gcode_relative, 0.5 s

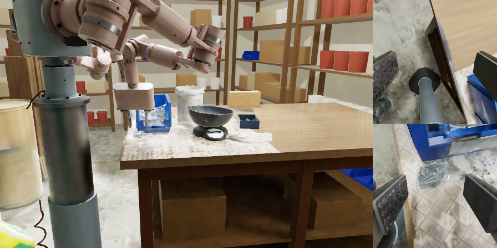R 288 -27 62, 26 28 -92, 73 -68 0, 61. L 421 408 210, 27 -2 -96, 61 -77 19, 82. Camera -337 -1052 387, 63 73 -26, 76 -66 0

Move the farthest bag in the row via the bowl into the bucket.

T1 G91 G1 X-0.7 Y2.0 Z-4.2 A-0.2 B0.0 C0.1 S60.7
